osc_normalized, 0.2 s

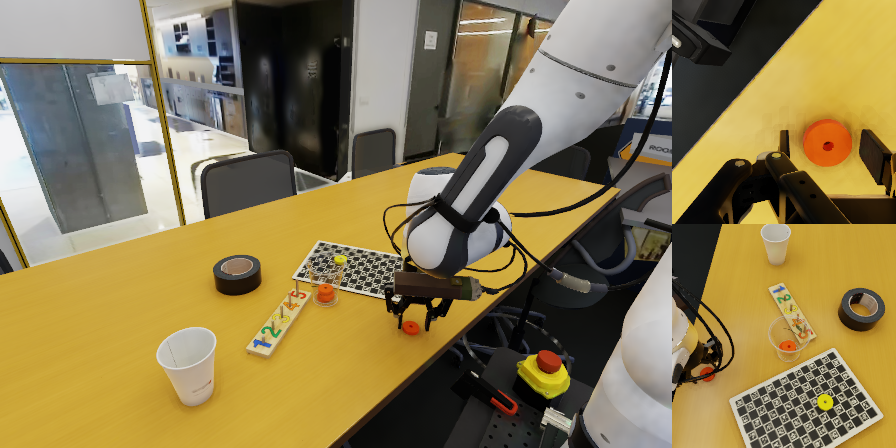R 352 -79 20, 0 0 -100, 81 59 0, 55. Camera 106 463 527, 60 -68 -43, -74 -67 2

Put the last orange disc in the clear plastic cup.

[0.003, -0.003, -0.003, -0.007, -0.004, -0.004, 0.55]
